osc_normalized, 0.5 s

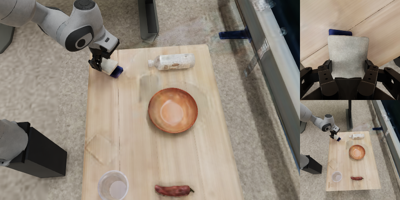R 390 321 75, 0 0 -100, -54 -84 0, 58. Camera 558 -309 931, 3 45 -89, 100 -8 -1

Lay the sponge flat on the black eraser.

[0.001, 0.032, -0.108, 0.000, 0.000, 0.000, 0.59]
